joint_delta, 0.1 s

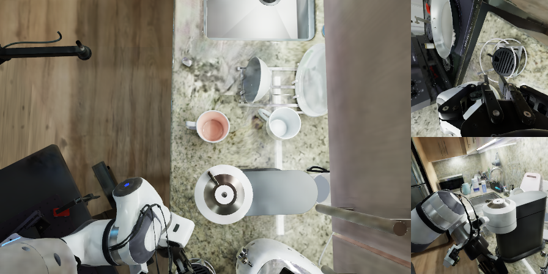R joints 14 12 -25 -145 -78 134 56, 414 -225 146, 0 -75 -66, -1 66 -75, 25. Camera 566 -32 1132, 6 10 -99, 88 -48 1

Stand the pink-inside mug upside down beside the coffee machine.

R552440538438471420461505
